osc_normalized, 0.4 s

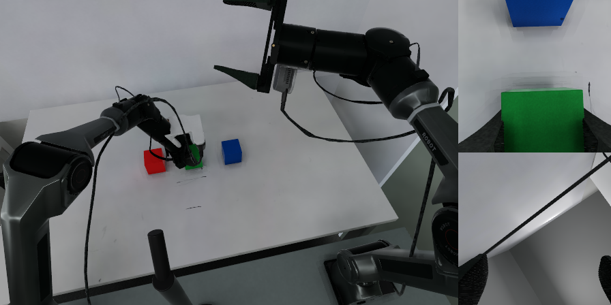R 287 -88 449, 40 91 3, -55 27 -79, 93. L 379 0 37, -1 -44 -90, -100 -1 2, 47. Camera -107 -14 700, 58 -11 -81, -19 -98 -1

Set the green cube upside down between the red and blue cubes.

[0.004, 0.001, -0.009, 0.001, 0.007, -0.006, -1.00, -0.007, 0.044, 0.022, 0.004, 0.004, 0.002, -0.99]
